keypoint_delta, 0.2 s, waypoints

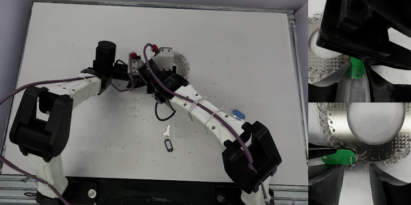R 30 735 236, 3 84 54, 100 -1 -4, 40. L -8 725 256, 97 25 -4, -4 -3 -100, 21. Camera 767, 1 97 22, 100 -1 0

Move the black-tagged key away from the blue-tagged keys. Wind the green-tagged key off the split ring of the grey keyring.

R499504501496499500505499500 L499496500501503526499501484
